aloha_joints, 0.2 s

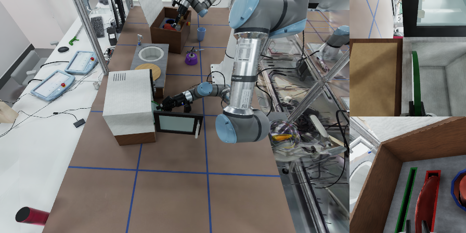R joints 45 -103 105 -13 104 77, 444 -430 177, 48 49 -73, 4 -84 -54, 20. L joints -17 -98 -105 -54 -21 -235, 504 465 155, 88 48 0, 0 0 100, 10. Camera 380 1125 1014, 2 -57 -82, -100 -4 0
[-0.300, -1.708, -1.828, -0.943, -0.366, -4.103, 0.12, 0.781, -1.795, 1.828, -0.225, 1.820, 1.336, 0.23]

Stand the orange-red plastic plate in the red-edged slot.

[-0.241, -1.692, -1.932, -0.718, -0.385, -4.250, 0.00, 0.833, -1.886, 1.948, -0.277, 1.857, 1.324, 0.22]
